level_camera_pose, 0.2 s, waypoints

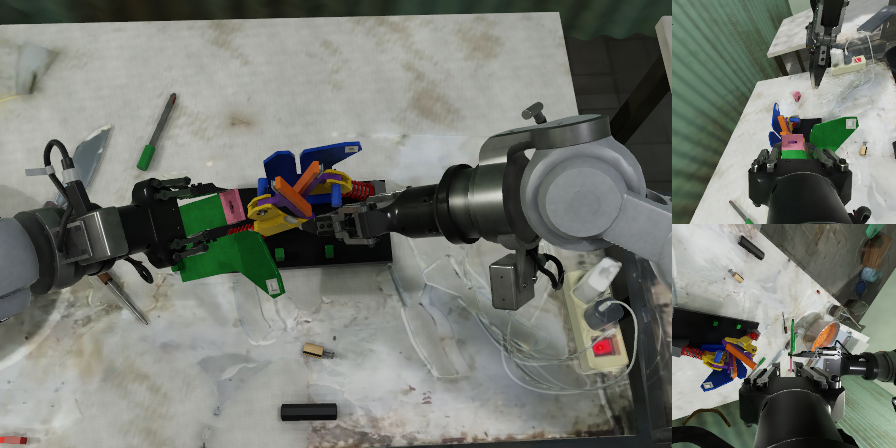R -23 707 268, -75 64 16, -63 -61 -48, 21. L -125 750 304, 58 68 45, 25 37 -89, 37. Camera 996, 0 94 35, 100 0 0
R494677317425564516437439452021 L469687326558568545525537411037

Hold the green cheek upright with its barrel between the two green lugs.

R494676317425564516437439452020 L475684328562563547536531412000
